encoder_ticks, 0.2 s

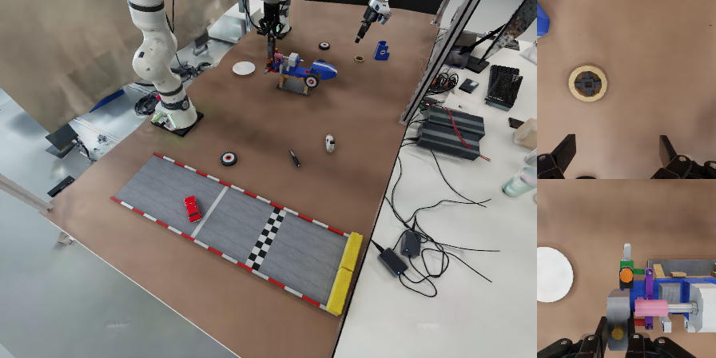R joints 21 12 47 -117 -10 124 -22, 225 2 231, -1 0 -100, 100 10 -1, 24. L joints -8 27 -2 -105 -9 121 -1, 587 405 131, -19 -13 -97, -2 -99 14, 87. Camera 846 -1128 869, -28 48 -83, 87 49 -2
2292,2185,2579,722,1932,3460,1799,24,1962,2354,2026,858,1949,3424,2036,87

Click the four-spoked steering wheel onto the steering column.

2292,2185,2579,722,1932,3460,1797,0,1949,2346,2041,801,2018,3544,2085,88
